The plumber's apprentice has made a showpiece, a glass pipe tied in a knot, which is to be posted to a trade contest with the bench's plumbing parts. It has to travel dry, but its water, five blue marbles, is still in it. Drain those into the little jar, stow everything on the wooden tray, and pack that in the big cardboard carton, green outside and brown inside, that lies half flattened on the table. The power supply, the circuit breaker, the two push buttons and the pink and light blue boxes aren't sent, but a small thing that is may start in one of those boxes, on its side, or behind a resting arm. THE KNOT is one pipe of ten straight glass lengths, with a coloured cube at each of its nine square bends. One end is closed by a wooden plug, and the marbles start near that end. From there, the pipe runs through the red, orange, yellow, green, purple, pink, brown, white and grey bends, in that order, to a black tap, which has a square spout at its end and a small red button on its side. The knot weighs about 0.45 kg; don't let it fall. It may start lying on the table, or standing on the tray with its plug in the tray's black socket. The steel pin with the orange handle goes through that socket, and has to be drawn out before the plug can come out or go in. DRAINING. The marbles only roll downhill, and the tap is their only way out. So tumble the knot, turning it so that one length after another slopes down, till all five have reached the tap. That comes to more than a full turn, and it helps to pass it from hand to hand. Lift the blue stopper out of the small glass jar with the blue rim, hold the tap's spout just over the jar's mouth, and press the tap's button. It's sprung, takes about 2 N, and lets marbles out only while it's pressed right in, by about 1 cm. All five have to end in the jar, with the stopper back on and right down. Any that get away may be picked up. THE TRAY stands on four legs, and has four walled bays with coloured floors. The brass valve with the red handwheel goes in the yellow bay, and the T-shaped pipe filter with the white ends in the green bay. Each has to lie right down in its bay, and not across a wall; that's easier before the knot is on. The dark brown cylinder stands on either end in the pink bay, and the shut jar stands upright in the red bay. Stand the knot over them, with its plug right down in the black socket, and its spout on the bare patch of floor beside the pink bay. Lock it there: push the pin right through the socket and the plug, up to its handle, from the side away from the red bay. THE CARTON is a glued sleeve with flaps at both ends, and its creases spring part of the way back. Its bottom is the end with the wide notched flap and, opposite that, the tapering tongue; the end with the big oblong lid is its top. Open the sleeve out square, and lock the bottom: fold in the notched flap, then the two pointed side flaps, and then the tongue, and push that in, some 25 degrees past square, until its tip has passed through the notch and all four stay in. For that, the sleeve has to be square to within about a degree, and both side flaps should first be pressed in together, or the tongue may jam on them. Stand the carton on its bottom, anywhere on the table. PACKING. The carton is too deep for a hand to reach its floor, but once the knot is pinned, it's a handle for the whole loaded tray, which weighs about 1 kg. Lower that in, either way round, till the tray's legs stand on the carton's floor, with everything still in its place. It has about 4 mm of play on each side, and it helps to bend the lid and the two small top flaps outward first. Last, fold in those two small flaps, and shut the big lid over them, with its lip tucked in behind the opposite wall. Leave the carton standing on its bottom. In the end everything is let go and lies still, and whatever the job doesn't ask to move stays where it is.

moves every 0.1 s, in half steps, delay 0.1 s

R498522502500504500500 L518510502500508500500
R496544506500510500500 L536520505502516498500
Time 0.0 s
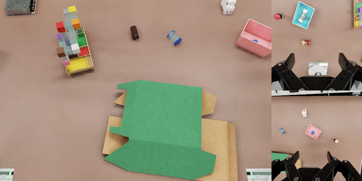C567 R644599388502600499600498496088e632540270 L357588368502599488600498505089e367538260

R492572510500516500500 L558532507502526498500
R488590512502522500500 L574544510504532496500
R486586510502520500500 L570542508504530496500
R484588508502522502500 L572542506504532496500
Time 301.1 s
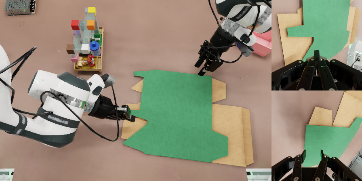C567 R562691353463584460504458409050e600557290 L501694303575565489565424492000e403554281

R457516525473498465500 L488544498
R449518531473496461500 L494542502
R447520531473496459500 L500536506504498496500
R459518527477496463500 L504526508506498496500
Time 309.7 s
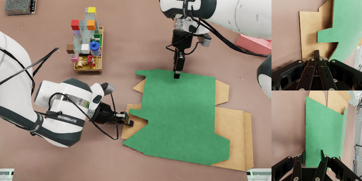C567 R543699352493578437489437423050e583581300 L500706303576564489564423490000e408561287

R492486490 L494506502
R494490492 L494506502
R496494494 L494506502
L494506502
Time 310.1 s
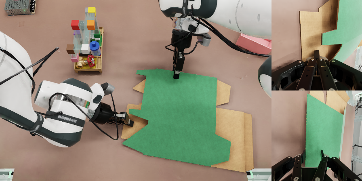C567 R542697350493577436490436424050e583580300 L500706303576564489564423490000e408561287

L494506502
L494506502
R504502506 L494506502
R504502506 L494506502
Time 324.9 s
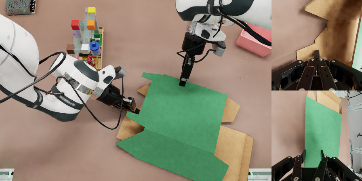C567 R545684336482578441473438426050e591559286 L506706315573564474560423479000e409567293

R468476429494506508500 L494510502
R471476441498504506500 L494510502
R481476462500506506500 L494510502
R485476472500506506500 L494510502
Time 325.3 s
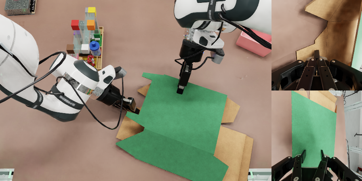C567 R542683327482577439474436428050e592556283 L506706315573564474560423479000e409567293

R489476476500506506500 L494510502
R489478476500506506500 L494510502
R486480478500506506500 L494510502
R487482476500506506500 L494510502
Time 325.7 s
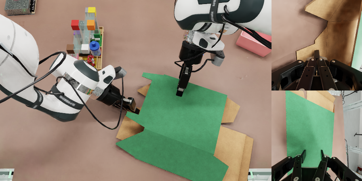C567 R541681325482577438474436428050e593555281 L506706315573564474560423479000e409567293

R485482474500506506500 L494510502
R487482476500506506500 L494510502
R486482480500506506500 L494510502
R488484486500506506500 L494510502
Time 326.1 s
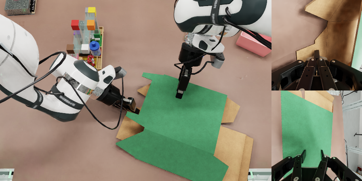C567 R541681323482577438474436428050e594554280 L506706315573564474560423479000e409567293

R490484490500506506500 L494510502
R490486492500506506500 L494510502
R490486492500506506500 L494510502
R492488492502504504500 L494510502
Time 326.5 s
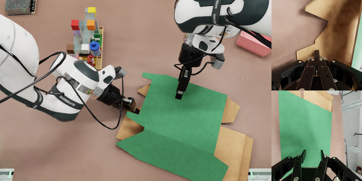C567 R540680322480576439474436428050e595553279 L506706315573564474560423479000e409567293

R496490494 L494510502
R498494496 L494510502
L494510502
L494510502
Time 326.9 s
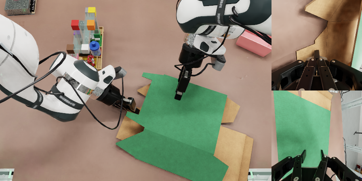C567 R539678321479577439474436428050e596551278 L506706315573564474560423479000e409567293

R502504504 L494510502
R502504506 L494510502
R500504504 L494510502
R498504504 L494510502
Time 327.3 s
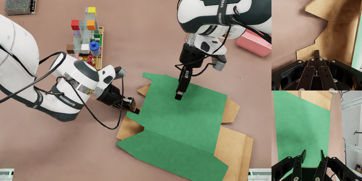C567 R540678321478577440474436428050e596551278 L506706315573564474560423479000e409567293

R498504502 L494510502
R498504502 L494510502
R500504504 L494510502
R500504504 L494510502
R500504504 L494510502
R499506524 L494510502
R501506546498500500500 L494510502
R502506574498502500500 L494510502
R502506592 L494510502
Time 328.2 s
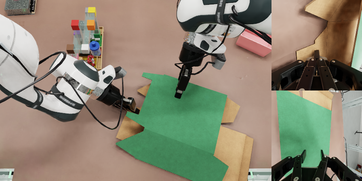C567 R539679325479578441473437427050e595553279 L506706315573564474560423479000e409567293

R502504574 L494510502
R502508574 L494510502
R502512574496498504500 L494510502
R498520570496498504500 L494510502
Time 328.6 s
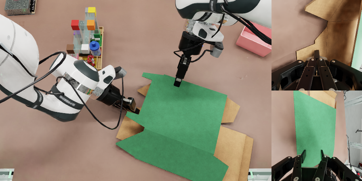C567 R540680337478578441470437428050e591558285 L506706315573564474560423479000e409567293

R499530564496496504500 L494510502
R499544544496496504500 L494510502
R497554524496496504500 L494510502
R494550502494496506500 L494510502
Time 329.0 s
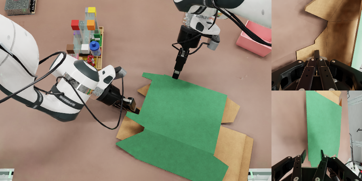C567 R540685344478578442469438428050e588564290 L506706315573564474560423479000e409567293

R490540488496496506500 L494510502
R486522478498496506500 L494510502
R485508472498496506500 L494510502
R485494466498496506500 L494510502
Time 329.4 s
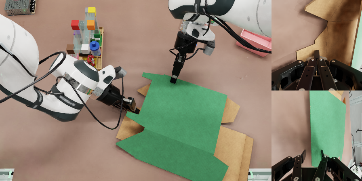C567 R538691342479577440470437429050e586567291 L506706315573564474560423479000e409567293

R487486462500498506500 L494510502
R489478460 L494510502
R491468458 L494510502
R493460456 L494510502
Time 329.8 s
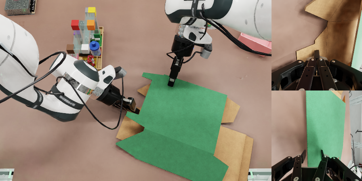C567 R536691339479577440471436428050e585566290 L506706315573564474560423479000e409567293

R493456458 L494510502
R495458456 L494510502
R493458452 L494510502
R491458448 L494510502
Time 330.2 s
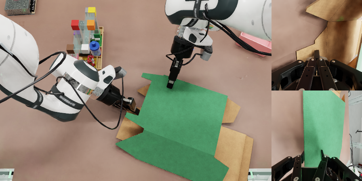C567 R535688336478577441472437428050e587563287 L506706315573564474560423479000e409567293

R491460444 L494510502
R493462446 L494510502
R495466448 L494510502
R497470452 L494510502
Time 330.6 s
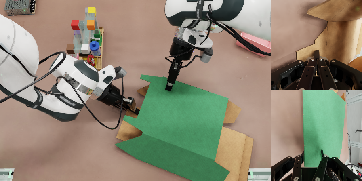C567 R533685332478577441472437428050e588560284 L506706315573564474560423479000e409567293

R499474458 L494510502
R499476458 L494510502
R499476456 L494510502
R499476456 L494510502
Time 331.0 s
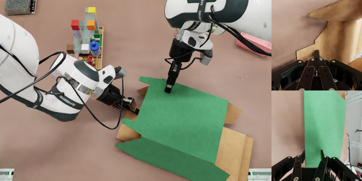C567 R532683330477577441472437428050e589558282 L506706315573564474560423479000e409567293

R501478460 L494510502
R503480464 L494510502
R505482468 L494510502
R505482470 L494510502
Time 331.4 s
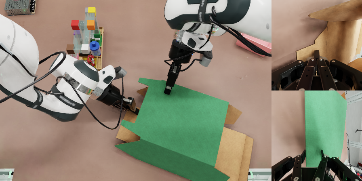C567 R531683328477577441472437428050e589557281 L506706315573564474560423478000e409567293

R505484474 L494510502
R504486480 L492510502
R504490490 L492510504
R504494498 L490510504
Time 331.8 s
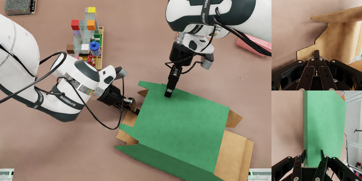C567 R531681324477576440472435429050e591556280 L506706314573563474560423479000e409567293

R504498504 L490510504
R502502508 L490510504
R502504508 L490510504
R502504508 L490510504
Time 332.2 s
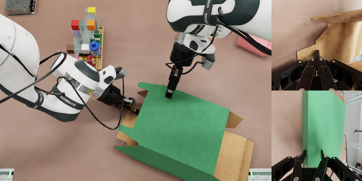C567 R532680324477577440472436429050e592555280 L506706314573563474560423479000e409567293

R502504508 L490510504
R502504508 L490510504
R502504508 L490510504
R500504508 L490510504
R500504508 L490510504
R498504506 L490510504
R498504504 L490510504
R496504504 L490510504
R496504504 L490510504
R496504502 L490510504
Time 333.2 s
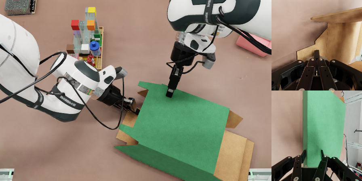C567 R532680324477577440472436429050e592555280 L506706314573563474560423479000e409567293

R498504502 L490510504
L490510504
L490510504
L490510504
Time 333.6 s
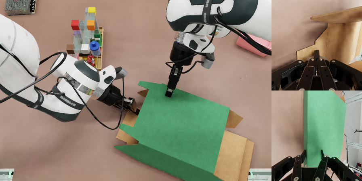C567 R532681325478577440472436428050e591555280 L506706314573563474560423479000e409567293

L490510504
L490510504
L490510504
L490510504
L490510504
R502494504 L490510504
R504492510 L490510504
R510484520 L490510504
R515480530 L490510504
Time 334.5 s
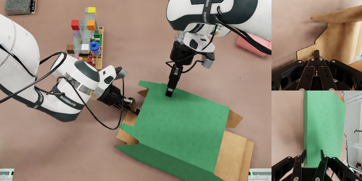C567 R532680326477576440472436429050e591556281 L506706314573563474560423479000e409567293

R525470541 L490510504
R533464549 L490510504
R549460549 L490510504
R559456545504500502500 L490510504
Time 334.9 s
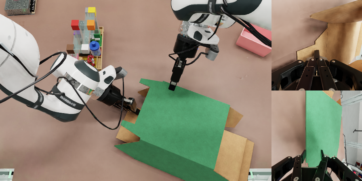C567 R536675331477576439472435430050e593555282 L506706314573563474560423479000e409567293

R575462528510504508480 L484504506
R588464508514508514480 L478500508
R574470492512506514480 L478500508
R577478472516510516494 L468490509
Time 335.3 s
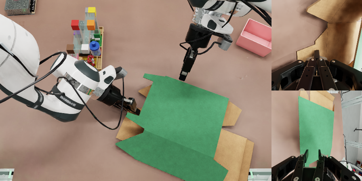C567 R546671336473577442471436429030e599552281 L506706314573563474560423479000e409567293

R579486458520512518500 L458482511
R585494450522514520500 L448474513
R593494442524514523500 L438462507
R597492438523514525500 L428450498
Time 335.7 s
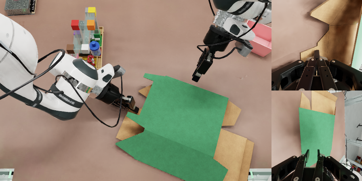C567 R557671333464578449470439427030e609546275 L504706317573563475560422480000e408566294

R595490438523516525500 L420440492502506504500
R569488449518512520500 L434440485502506504500
R567488449520512520500 L436428481500508502500
R569492451522512520500 L438420477498508500500
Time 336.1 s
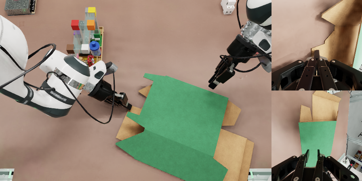C567 R569671327454578458470442425030e623540267 L497705320572565477562424479000e404563293

R581496450524514521500 L433416475498508500500
R563494457520510518500 L443424475496506500500
R565490453520512520500 L445428475496504500500
R567490453522512520500 L449432473494504500500
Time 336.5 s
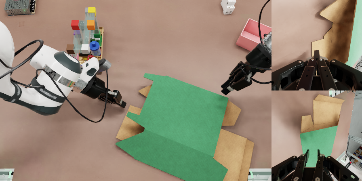C567 R580672323446577467469445422030e635538259 L491700320572565477561424477000e401559290

R577492452526514521500 L451432473494504500500
R583496446525516525500 L457440473494506500500
R575494446525516525500 L465446473494504500500
R561494449525516525500 L473450473494504502500
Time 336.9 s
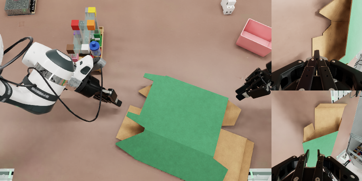C567 R593673318438575477467449421030e645538249 L488697320573565477561424477000e398556288

R537492461522512518500 L477454471494504502500
R517502466520510516500e542516423 L481456474492504502500
R505510472520508512500e529512445 L481456474492504502500
R503520474518508510500 L482458480
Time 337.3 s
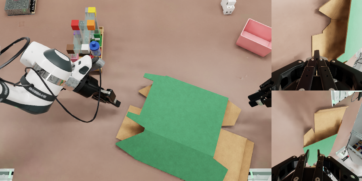C567 R599673313432572485467452419030e652540239 L487696318572565474561424478000e397555287

R498516482514508508500 L486462490
R490514488512506508500 L494466498
R482510494510506508500 L502474504
R478512496510504506500 L506486506
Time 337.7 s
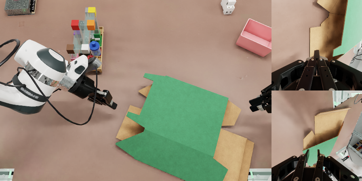C567 R600675311430570488466453418030e653540238 L484692316571565473561424479000e396552284

R476514495510504504500 L506496506
R474518493508504504500 L506506504
R476518493508502504500e502500514 L506510502
R482516494506502502500e500500512 L504510502
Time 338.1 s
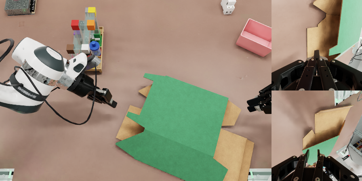C567 R597676311429569491466454418030e653540239 L484690316572565474561424478000e395551282

R490516494 L504510504
R494516494 L504510504
R494514494 L504508504
R494514496 L504508504
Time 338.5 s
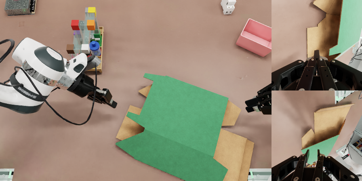C567 R597677311428569491466454418030e653540239 L484691316571565473561424478000e395551282

R494514494 L506506506
R496510494 L506504506
R498504498 L506502508
R500500500 L504500506
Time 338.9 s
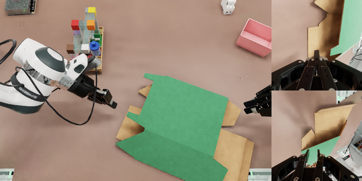C567 R596678310429570492466456417030e653540240 L485691316571565473561424479000e396551283

L502500504
hold
hold
hold
